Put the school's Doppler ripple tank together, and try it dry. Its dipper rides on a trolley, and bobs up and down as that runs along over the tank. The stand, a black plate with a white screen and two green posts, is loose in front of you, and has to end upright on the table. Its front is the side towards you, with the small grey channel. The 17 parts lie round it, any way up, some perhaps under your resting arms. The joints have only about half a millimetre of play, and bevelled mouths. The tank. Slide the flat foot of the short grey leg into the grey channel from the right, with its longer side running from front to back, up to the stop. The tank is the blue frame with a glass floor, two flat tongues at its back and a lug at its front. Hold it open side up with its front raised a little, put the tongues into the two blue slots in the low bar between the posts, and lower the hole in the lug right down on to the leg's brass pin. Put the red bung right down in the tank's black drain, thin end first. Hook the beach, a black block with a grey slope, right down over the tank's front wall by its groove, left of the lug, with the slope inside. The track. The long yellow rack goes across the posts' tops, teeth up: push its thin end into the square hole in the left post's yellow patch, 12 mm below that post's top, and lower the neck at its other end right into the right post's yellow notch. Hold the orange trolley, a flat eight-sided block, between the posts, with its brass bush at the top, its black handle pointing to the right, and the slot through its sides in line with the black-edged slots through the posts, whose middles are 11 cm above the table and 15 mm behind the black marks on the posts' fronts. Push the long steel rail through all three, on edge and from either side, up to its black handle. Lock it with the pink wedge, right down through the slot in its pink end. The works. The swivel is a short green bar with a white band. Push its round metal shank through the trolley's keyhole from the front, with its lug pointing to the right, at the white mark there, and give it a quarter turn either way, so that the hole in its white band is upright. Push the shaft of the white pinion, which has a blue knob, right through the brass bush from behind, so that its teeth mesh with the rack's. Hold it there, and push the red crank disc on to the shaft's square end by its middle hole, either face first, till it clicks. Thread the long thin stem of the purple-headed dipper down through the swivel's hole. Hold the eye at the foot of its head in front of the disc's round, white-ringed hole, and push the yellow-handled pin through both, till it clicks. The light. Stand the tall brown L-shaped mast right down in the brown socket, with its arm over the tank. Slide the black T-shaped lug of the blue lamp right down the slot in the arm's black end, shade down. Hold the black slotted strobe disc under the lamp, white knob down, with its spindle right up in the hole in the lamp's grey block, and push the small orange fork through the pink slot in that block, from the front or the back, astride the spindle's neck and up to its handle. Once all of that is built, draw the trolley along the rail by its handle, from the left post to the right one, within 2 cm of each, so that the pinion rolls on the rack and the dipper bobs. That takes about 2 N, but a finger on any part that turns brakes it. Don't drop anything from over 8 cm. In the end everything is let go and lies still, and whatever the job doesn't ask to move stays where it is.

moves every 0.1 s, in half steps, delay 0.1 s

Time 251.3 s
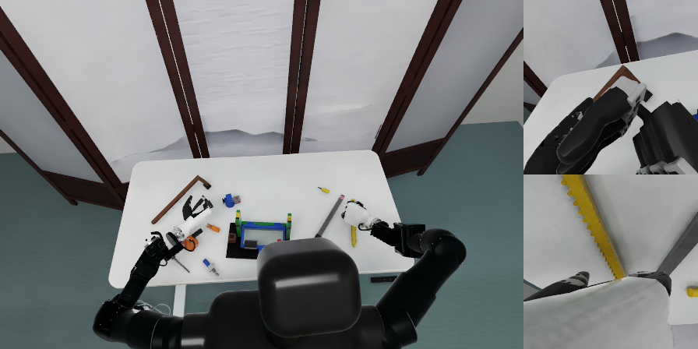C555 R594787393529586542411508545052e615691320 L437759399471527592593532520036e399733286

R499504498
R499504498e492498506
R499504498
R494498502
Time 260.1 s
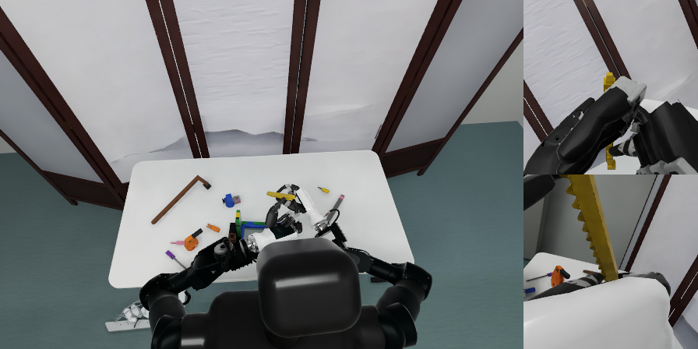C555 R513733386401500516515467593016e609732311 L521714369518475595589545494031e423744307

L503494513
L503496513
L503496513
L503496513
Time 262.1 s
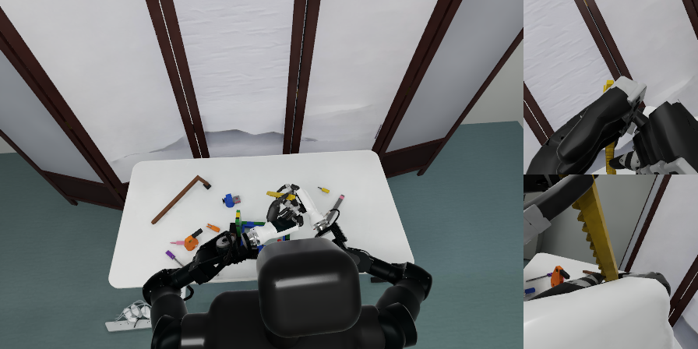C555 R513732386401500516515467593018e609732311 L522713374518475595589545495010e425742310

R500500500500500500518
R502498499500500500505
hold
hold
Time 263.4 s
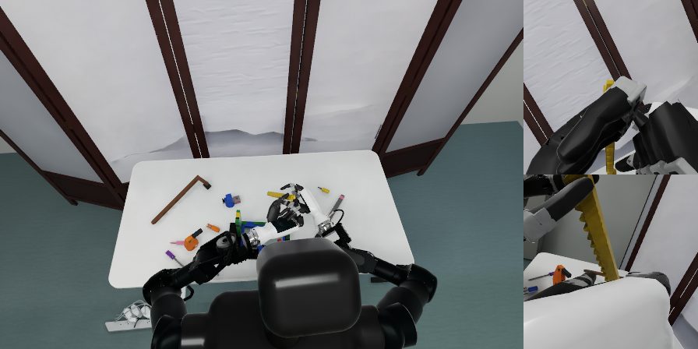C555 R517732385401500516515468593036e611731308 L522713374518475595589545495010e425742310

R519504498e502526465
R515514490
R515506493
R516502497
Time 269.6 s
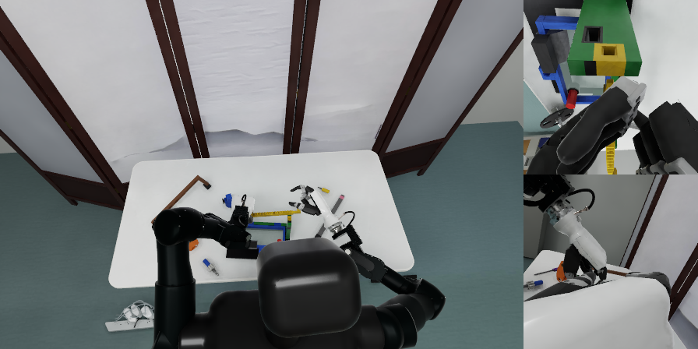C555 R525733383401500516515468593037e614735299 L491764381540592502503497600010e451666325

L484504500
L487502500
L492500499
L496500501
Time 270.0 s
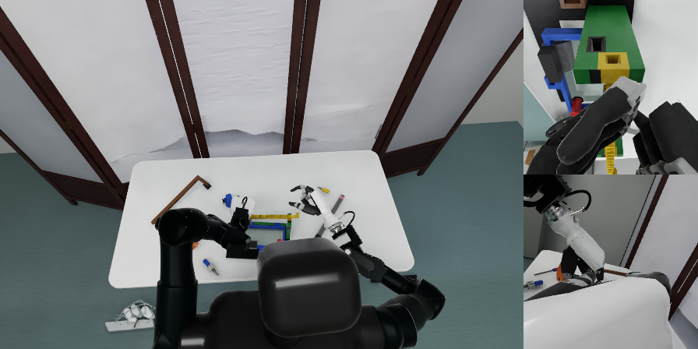C555 R525733383401500516515468593037e614735299 L489765380537593501505497600010e453665325

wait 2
L497500503
L495502504
L493502504
L491500502
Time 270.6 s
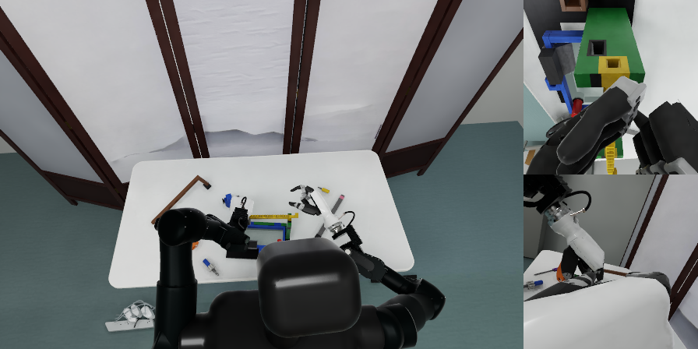C555 R525733383401500516515468593037e614735299 L488765381537593501505497600010e453665325

L490500500
L490502500e507494496
L488502502e507494496
L490500500
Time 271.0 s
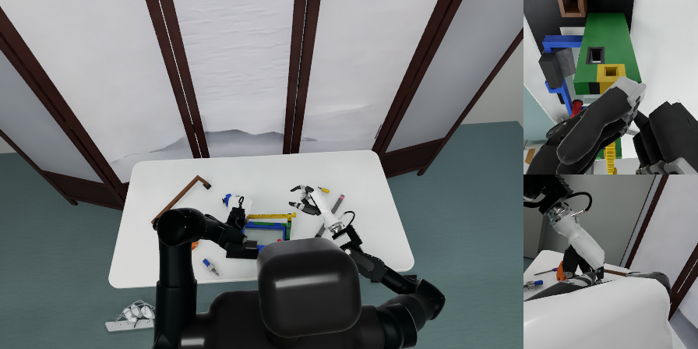C555 R525733383401500516515468593037e614735299 L486765381537593501505497600010e453665324

L492500499
L493500501
L494500499
L496500501
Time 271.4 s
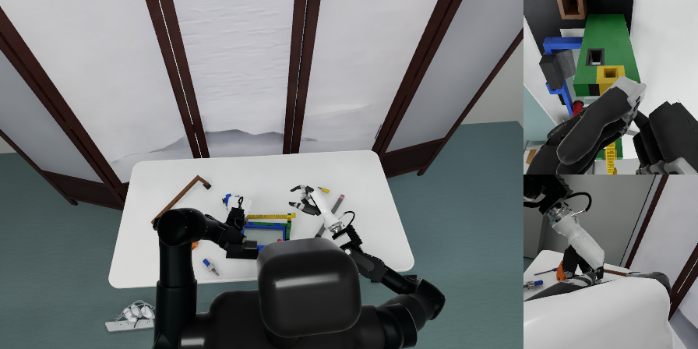C555 R525733383401500516515468593037e614735299 L486765381537593501505497600010e453664324

L496500501
L496500501
L496500501
L496500501
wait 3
L497500500
L496500498501498502494
L497500500501498507494
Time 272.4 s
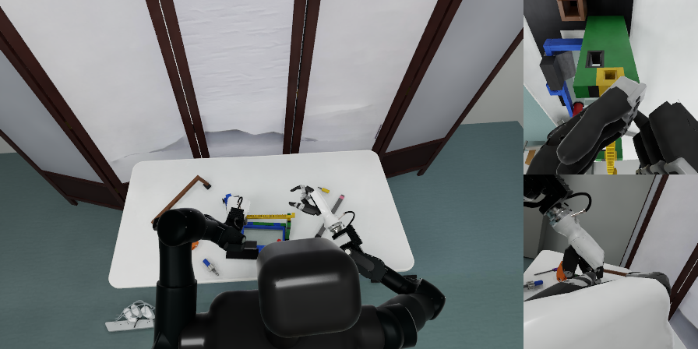C555 R525733383401500516515468593037e614735299 L485765381536593501504497600010e453664324

L503502500500500510494
L506502501502502509494
L506502501502502509494
L506502501500502510494
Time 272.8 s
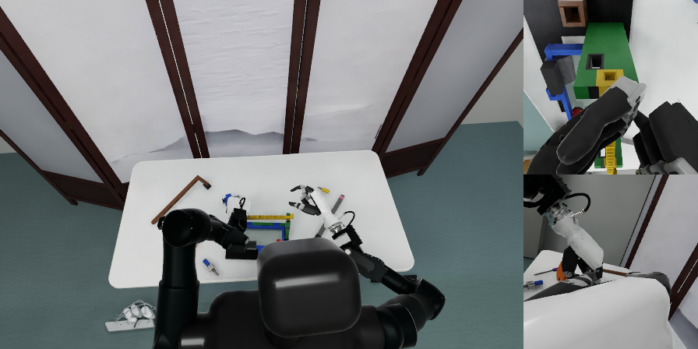C555 R525733383401500516515468593037e614735299 L484766381530595502503497600010e456664324

L506502501500502513494
L506502501501502507494
L506500501
L506500501e513500497
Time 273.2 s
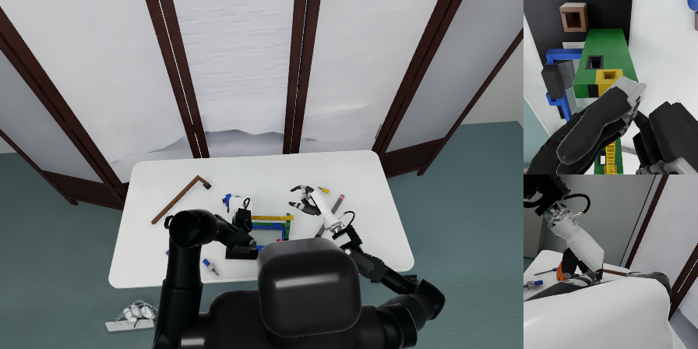C555 R525733383401500516515468593037e614735299 L484766381524597502504497600010e460664323

L506502501e513500497
L506500501
L506500501
L506500501
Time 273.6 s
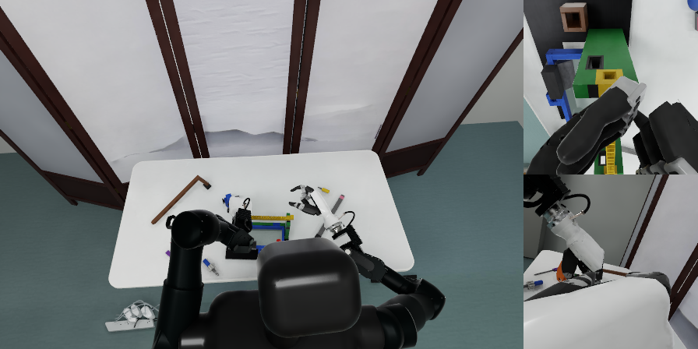C555 R525733383401500516515468593037e614735299 L484766381524597502504497600010e461664323

L506500501
L506500501
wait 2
L503500500500500500529
L503500500500500500529
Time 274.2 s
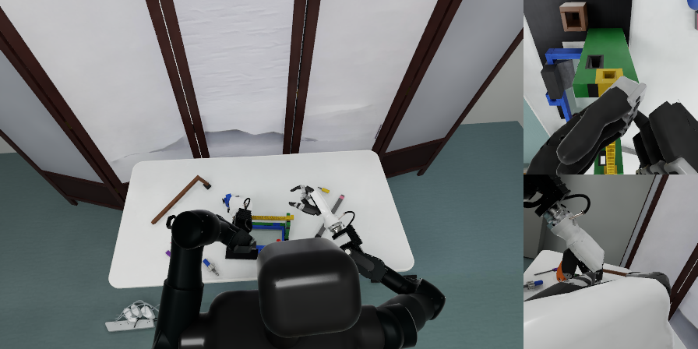C555 R525733383401500516515468593037e614735299 L484766381524597502504497600012e461664323

L502500499500500500517
L502502496500500500505
L499502496
L499502496
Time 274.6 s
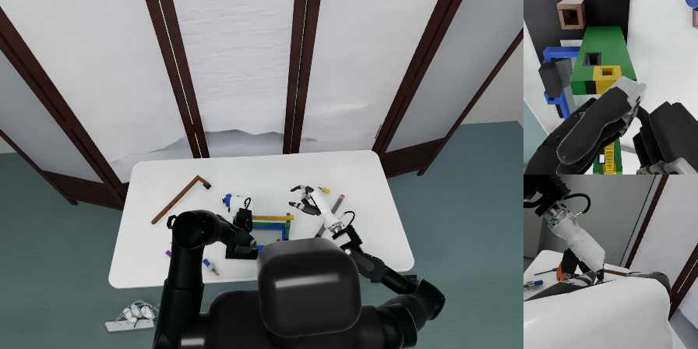C555 R525733383401500516515468593037e614735299 L485766381524597503504496600028e461664323

hold
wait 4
L489468499
L479434496
L463440496501492489500
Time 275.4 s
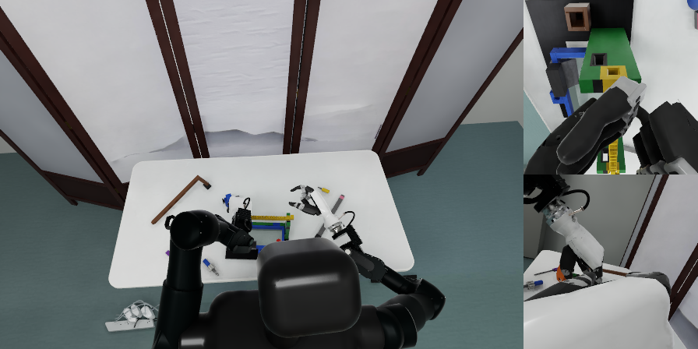C555 R525733383401500516515468593037e614735299 L483763380524597502504497600028e459662321

L451462491504486479500
L434488482501482476500
L431500479501482473500e434492489
L448504483500486482500e455496493
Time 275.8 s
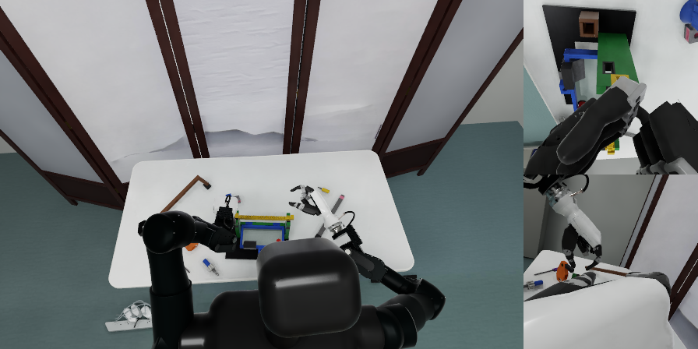C555 R525733383401500516515468593037e614735299 L473756377537593506495495600028e448655317

L451506481500486482500
L441508478501484476500
L446512482500484482500
L449510482502484480500
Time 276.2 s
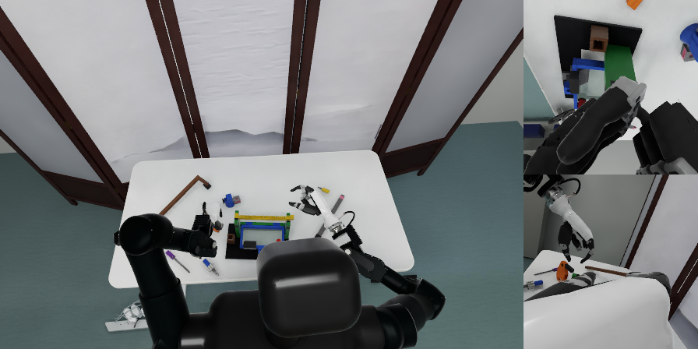C555 R525733383401500516515468593037e614735299 L462757373549587512484496599028e435656315

L440512477501484476500
L448510481499486480500e414524474
L449508482499486480500e411530464
L435512478501482476500
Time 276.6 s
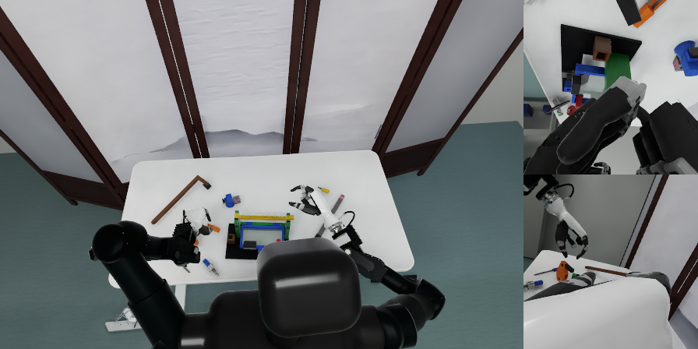C555 R525733383401500516515468593037e614735299 L452759370559579517475498597028e421660311

L445512480500484482500
L448510481501484479500
L438510478503482475500e418544428
L444510481500484482500e430542433
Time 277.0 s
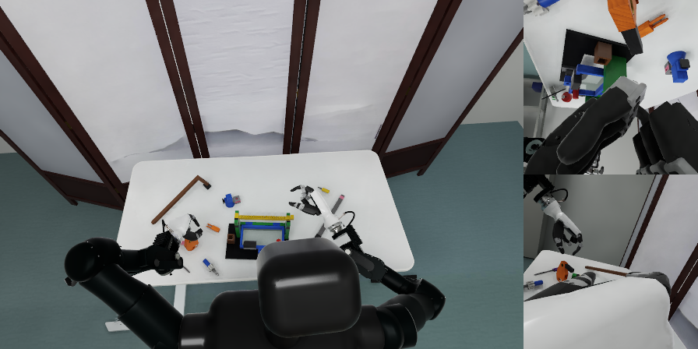C555 R525733383401500516515468593037e614735299 L442761366568569524465501594028e407666303

L442510483499482480500
L441510481502484477500
L445510483502484480500
L455512485500486484500
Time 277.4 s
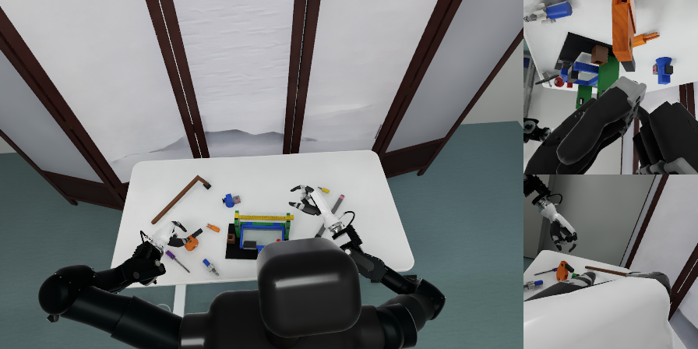C555 R525733383401500516515468593037e614735299 L431763362575558532456506590028e395673289

L460512489500488487500e476532452
L464514488501490489500e479530458
L466514487500490490500
L480510491498494494500
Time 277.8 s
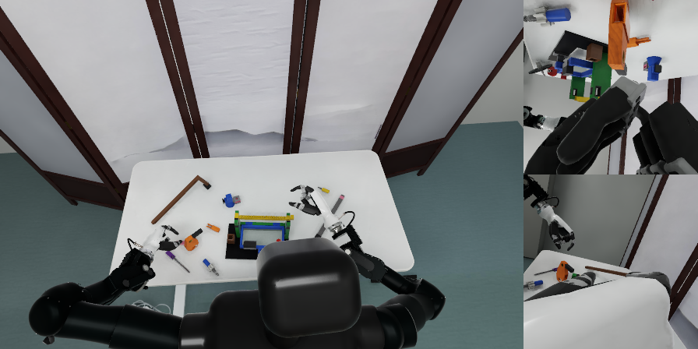C555 R525733383401500516515468593037e614735299 L424765360577551538451510587028e391678282

L494510499
L503514500
L504518499
L504516502
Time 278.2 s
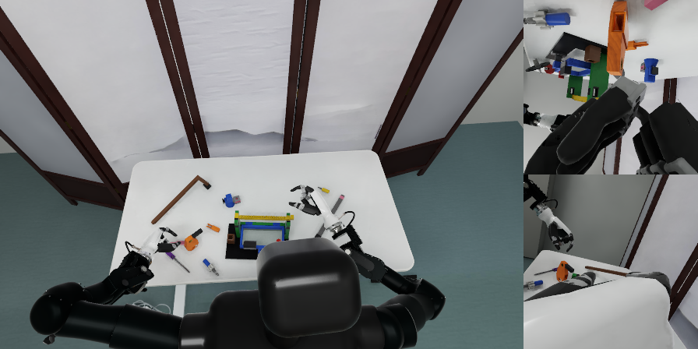C555 R525733383401500516515468593037e614735299 L423766360578549539450511586028e391679283

L504516502
L503516500
L502510499e496510501
L499506498e495508494
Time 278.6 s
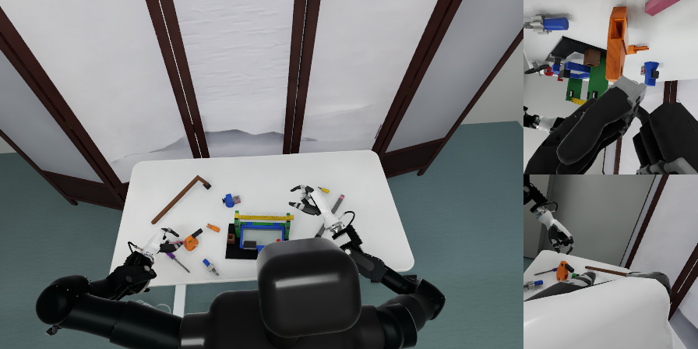C555 R525733383401500516515468593037e614735299 L424769361578549539450511586028e392679287

L495506494
L495504497
hold
hold
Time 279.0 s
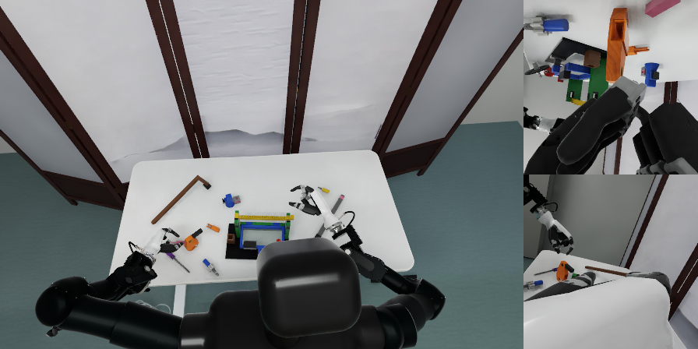C555 R525733383401500516515468593038e614735299 L424769360578549539450511586028e392680286

hold
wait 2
L508512504
L516520507
L521524506
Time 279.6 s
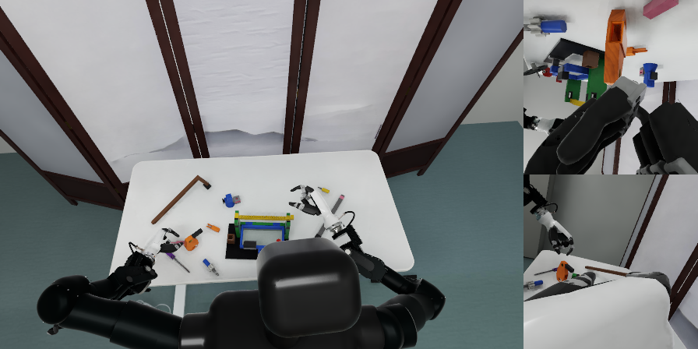C555 R525733383401500516515468593038e614735299 L425770361577549540449511585028e392681288

L513516503
L510514502
L509512505e498516507
L511514504e497518505
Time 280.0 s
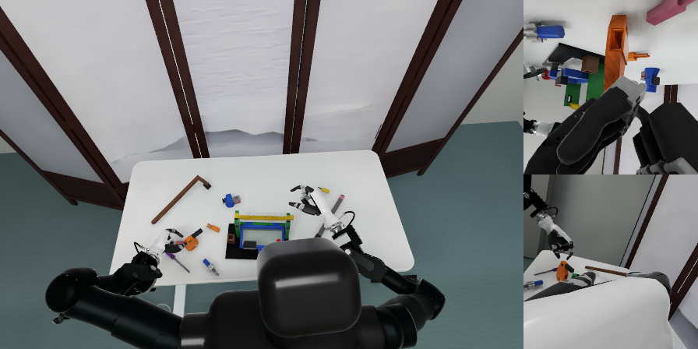C555 R525733383401500516515468593038e614735299 L427773362578549539450511586028e393682293

L504518499
L504512499
L507508502
L509508505
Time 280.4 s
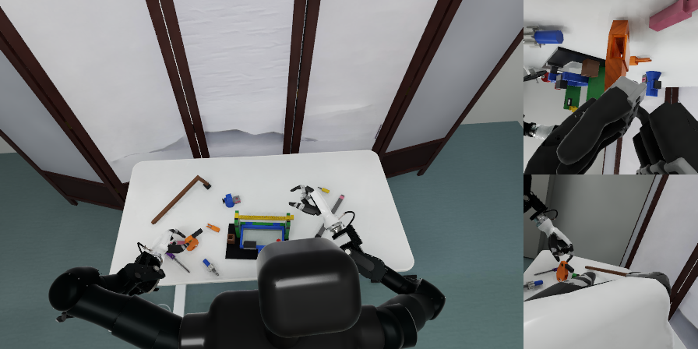C555 R525733383401500516515468593038e614735299 L429776362578550539450511586028e393685294

L507506505
L504502502e497508497
Le496506493
L497502497
